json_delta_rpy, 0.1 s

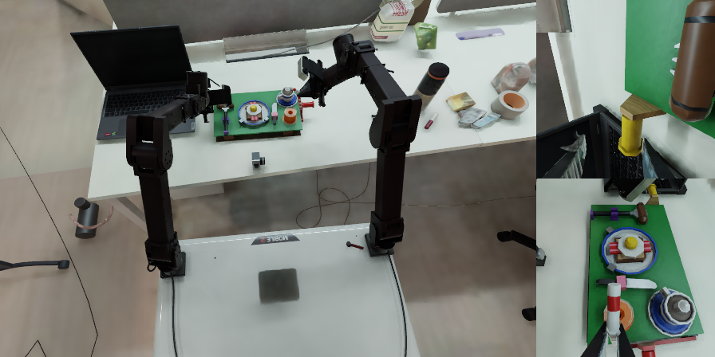R 473 -130 167, 13 75 -65, 99 -14 4, 7. L 591 200 76, 76 0 -65, -65 1 -76, 45. Camera -198 31 886, 46 -3 -89, -10 -100 -2

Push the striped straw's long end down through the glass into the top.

{"right": {"position": {"x": 1.6, "y": 3.4, "z": -0.1}, "rotation": {"roll": 1.3, "pitch": 0.2, "yaw": -0.3}, "grip": 0.00}, "left": {"position": {"x": 0.3, "y": -0.1, "z": 0.5}, "rotation": {"roll": 0.0, "pitch": -0.1, "yaw": 0.2}, "grip": 0.50}}
